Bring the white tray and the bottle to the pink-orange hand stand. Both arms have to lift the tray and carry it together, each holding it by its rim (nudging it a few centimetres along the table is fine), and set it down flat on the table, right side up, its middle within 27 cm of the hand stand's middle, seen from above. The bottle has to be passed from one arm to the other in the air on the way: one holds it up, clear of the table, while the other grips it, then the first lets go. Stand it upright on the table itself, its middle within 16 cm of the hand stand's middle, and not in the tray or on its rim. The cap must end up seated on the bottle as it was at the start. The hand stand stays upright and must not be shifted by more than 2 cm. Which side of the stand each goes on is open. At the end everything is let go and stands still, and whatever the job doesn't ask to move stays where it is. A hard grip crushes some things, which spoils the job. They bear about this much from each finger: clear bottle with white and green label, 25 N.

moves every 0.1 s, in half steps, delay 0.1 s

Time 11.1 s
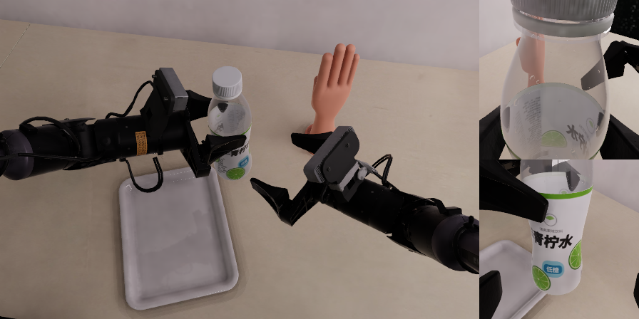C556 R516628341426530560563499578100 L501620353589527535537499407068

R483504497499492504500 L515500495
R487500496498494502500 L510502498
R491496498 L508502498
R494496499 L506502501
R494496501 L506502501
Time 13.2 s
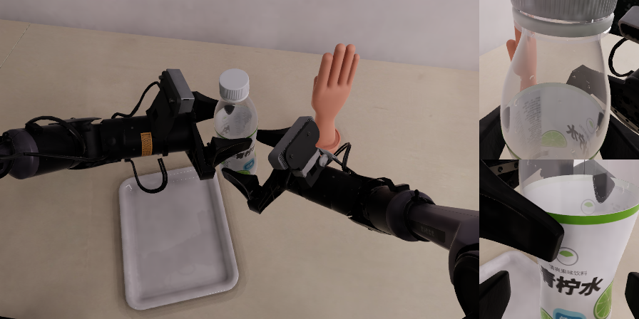C556 R503632347421528555557502582087 L503620352590527533535499406068

R493510518501504496500
R493508518501504496500
R493508518499504496500
R491508516
R495510515
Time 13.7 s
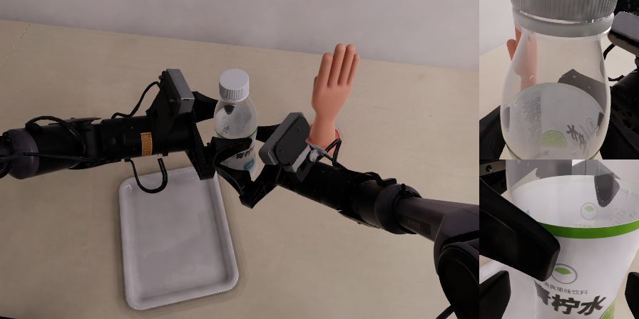C556 R500633350421529555557502582087 L503620352590527533535499406068

R498508511
R504506507
R506504507
R506504507
R506504507
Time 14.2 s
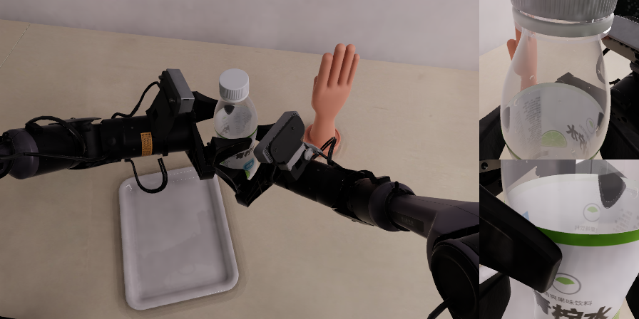C556 R499634351421529554557501582087 L503620352590527533535499406068

R505504505
R503502504
hold
hold
R500498500502500500495
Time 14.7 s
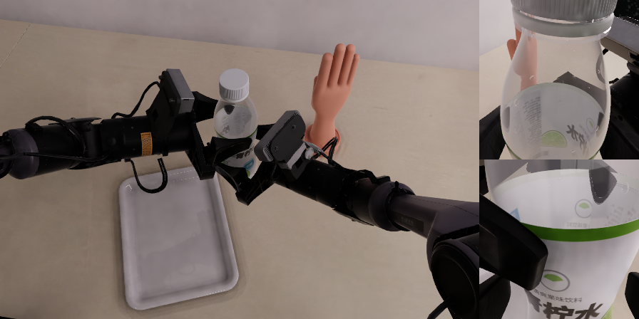C556 R500634351423530556559502581087 L503620352590527533535499406068

R500498500502500500495
R500498500502500500492
R500498498500500500492
R500500498500500500492
R500500498500500500492
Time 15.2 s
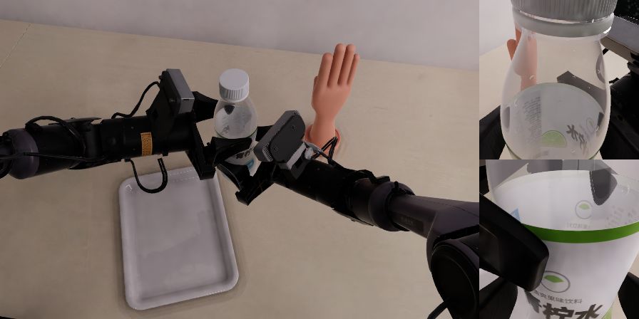C556 R500634352423530556559501581075 L503620352590527533535499406068

R500500500500500500492
R500500500500500500492
R500500500500500500492
R500500498500500500492
R500500498500500500492
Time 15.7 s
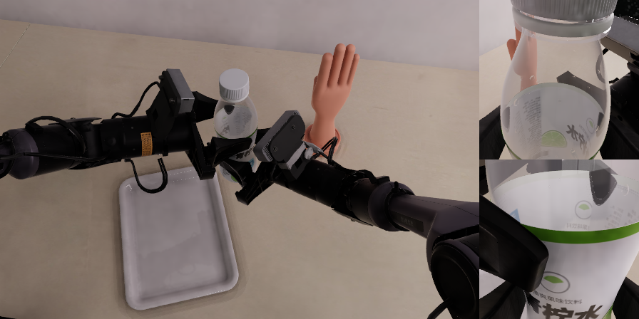C556 R500634352423530556559501581061 L503620352590527533535498406068

R500500498500500500492
R500500498500500500495
R500500498500500500495 L500500500500500500533
R500500498500500500506 L500500500500500500533
L500500500500500500520
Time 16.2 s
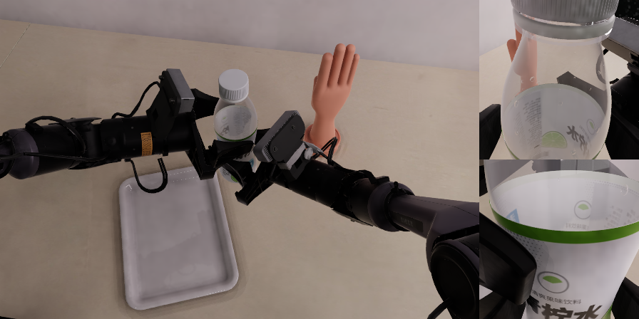C556 R499634351423530556559501581060 L503620352590527533535498406088

L500500500
L473496489
L445494481
R518500500500506500500 L424496466496500501500
R536500499500510500500 L418500457494498501500
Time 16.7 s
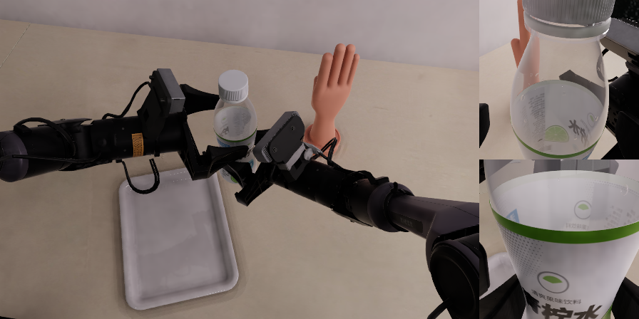C556 R499635351423530556559501581060 L499619351590527534536498407099

R542500498500512500500 L428502455494498501500
R564498501502520502500 L445508458490488502500
R578498501502524502500 L458512464486480503500
R578496501502524502500 L465516470485476505500
R580494500503524504500 L467518476483474506500
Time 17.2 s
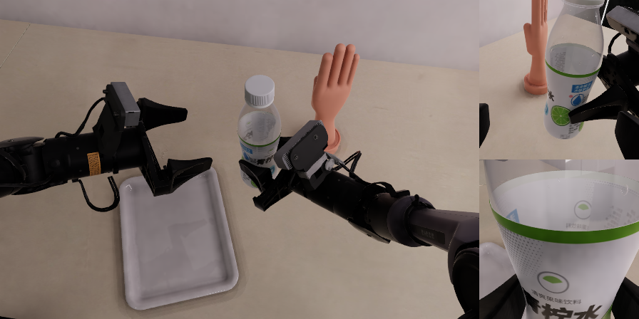C556 R511636350431532565569501573060 L486618344587530540544494410099

R581492498505526503500 L467520476482474504500
R587494497505528503500 L466522474480472504500
R563492499505520503500 L476520480484480503500
R565494499505520503500 L474520481484480501500
R571494500505522503500 L471522477482478502500
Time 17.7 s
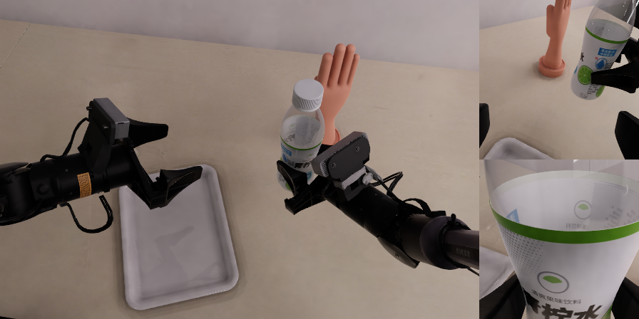C556 R527637349444532576580501559060 L481620340578536551558486420099

R585496497505526503500 L468524474480476502500
R565494499505520503500 L473522479484482503500
R565496499504520501500 L471522479482482502500
R571498498506522501500 L471522477480480502500
R585500497504526501500 L466524474478478502500
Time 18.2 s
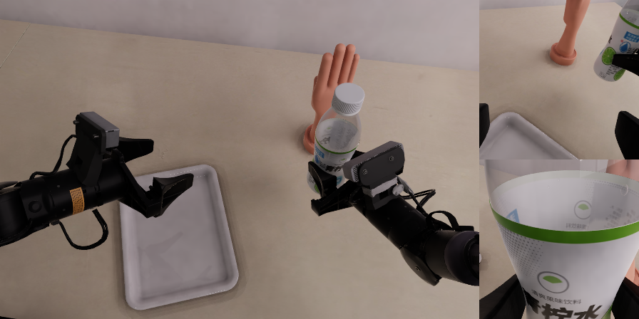C556 R540638349455532583588501547060 L477623337571542556568479429099

R565498499505520503500 L473522479482482502500
R565500499505520503500 L471524479482482502500
R571502500506522501500 L471524477480482502500
R584508499504526501500 L466526474476480503500
R563508499504518501500 L473522479480484504500
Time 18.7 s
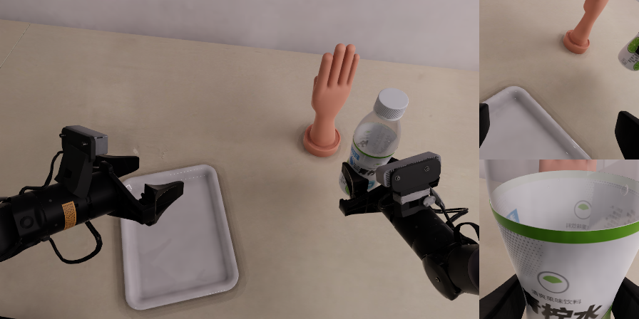C556 R557640348471531590595500530060 L472625332563550560577470444099

R556520515502518502500 L471522477478484504500
R555532530502518502500 L471522475476484505500
R559534537502520502500 L469520476478482504500
R539536553504514501500 L468518474474480503500
R515538564506506501500 L466516472470476504500
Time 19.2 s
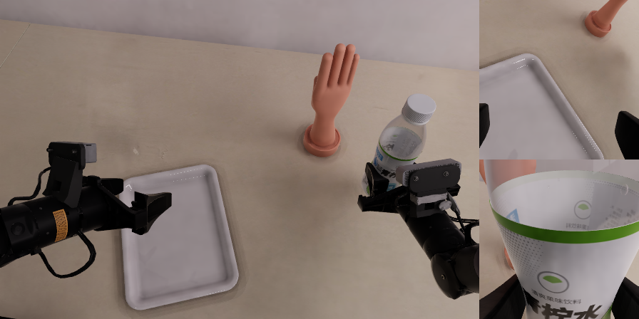C556 R568646352484533593599501517060 L466630327554561558584463460099

R502528551506502501500 L474510481476482503500
R496526531506500501500 L471512479475478505500
R497528517 L471514475471476506500
R498520513 L466516472467472507500
R498506511 L466516472465470509500
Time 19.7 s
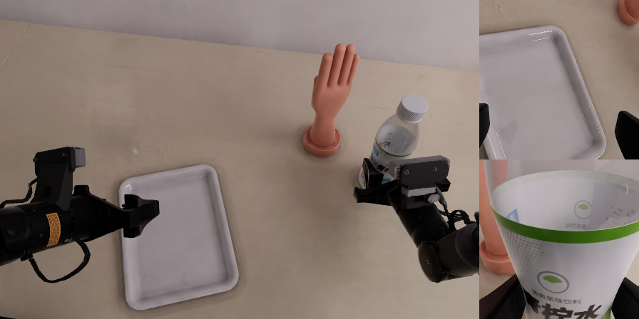C556 R570655358486532594599501514060 L460633322543574552590460482099

R498496509506498499500 L476510480475480507500
R499496506 L478510482477482507500
R499496506 L478512484477482509500
R499496506 L476512484477482509500
R499496504 L477512486480482510500
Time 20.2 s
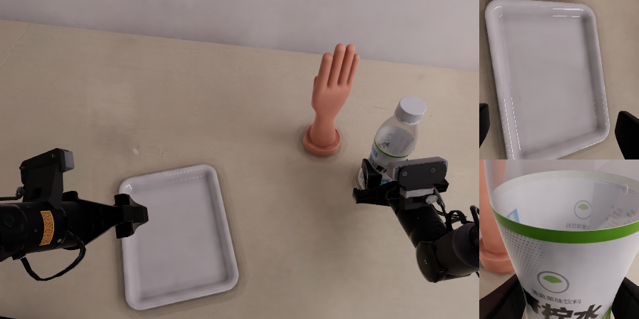C556 R570655359486531594599500514060 L456634318534584543592461502099

R499496504 L479512488480484510500
L482512489482484510500
L482512491482484510500
L482512491484486509500
L487508495489490508500
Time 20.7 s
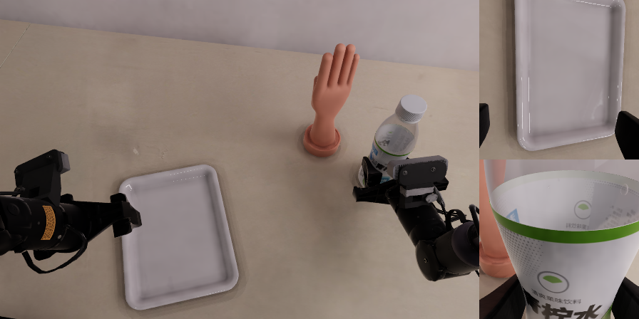C556 R570655359486530594599500514060 L453635315526590534593467517099

L491506498495494505500
L494504501
L494504501
L494504501
L494504501
L496504501
L496502503
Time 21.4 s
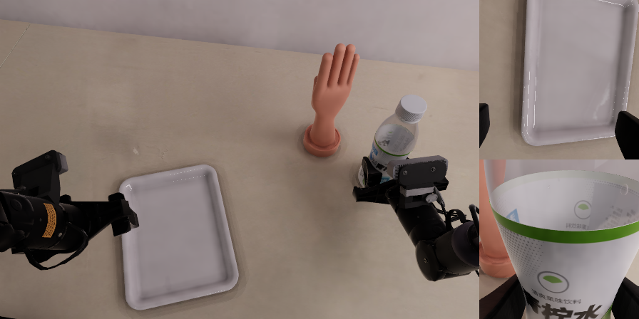C556 R570655359486530594599500514060 L452636314523592532593469522099

L496502503
hold
hold
hold
R500500500500500500540
R500500500500500500540
